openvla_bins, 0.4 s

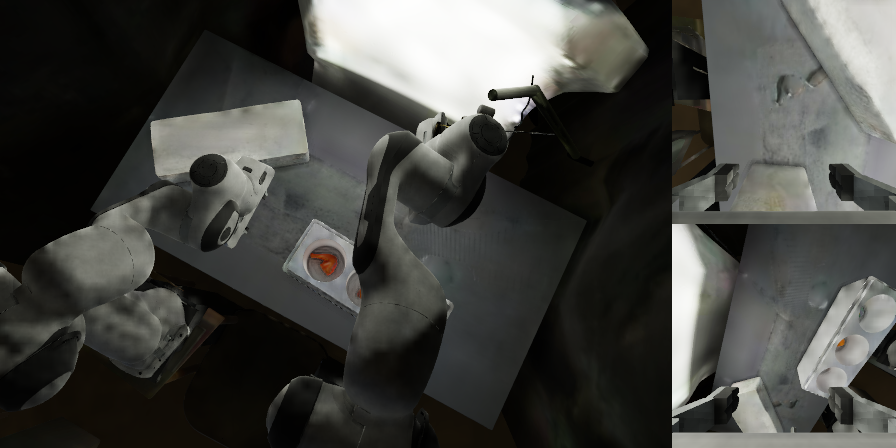R 155 -91 1034, -26 15 95, -13 97 -19, 77. L -193 -28 1191, 13 24 96, 45 -88 16, 77. Camera 1340, 0 -18 -98

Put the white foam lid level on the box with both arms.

103 107 162 128 121 120 255 87 103 132 124 132 106 253
